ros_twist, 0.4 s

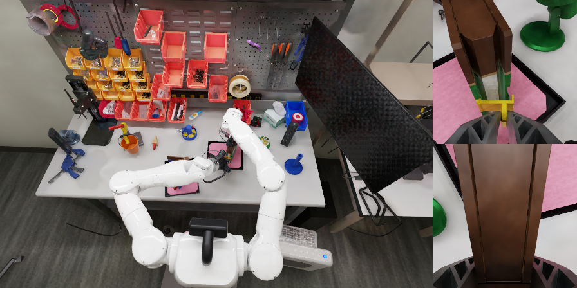R 632 -94 129, 32 -10 -94, 28 96 -1, 32. L 503 -56 84, 57 -45 -68, -62 -79 0, 5. Camera -113 -34 1198, 54 3 -84, 7 -100 1

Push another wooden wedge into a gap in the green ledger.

right_twist: {linear: {x: 0.000, y: 0.000, z: 0.000}, angular: {x: 0.00, y: 0.00, z: 0.00}}
right_gripper: {position: 0.000}
left_twist: {linear: {x: 0.000, y: 0.020, z: 0.000}, angular: {x: 0.04, y: 0.04, z: -0.72}}
left_gripper: {position: 0.000}
